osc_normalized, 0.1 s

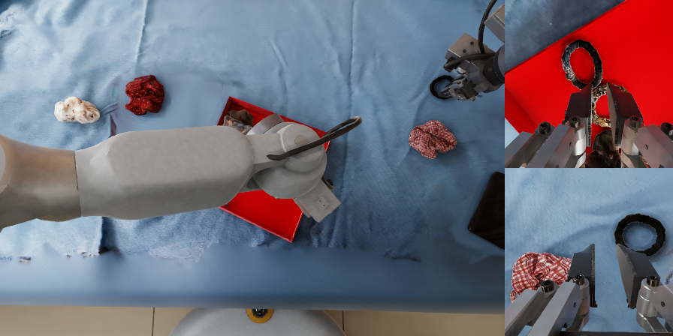R 604 -377 84, 14 15 -98, 70 -71 -1, 20. L 418 -60 67, 5 -7 -100, -64 77 -9, 16. Camera 293 -7 856, 19 2 -98, 1 -100 -2

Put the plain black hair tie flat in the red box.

[0.008, -0.016, 0.001, 0.000, 0.000, 0.000, 0.57, 0.002, 0.002, 0.036, 0.000, 0.000, 0.000, 0.66]
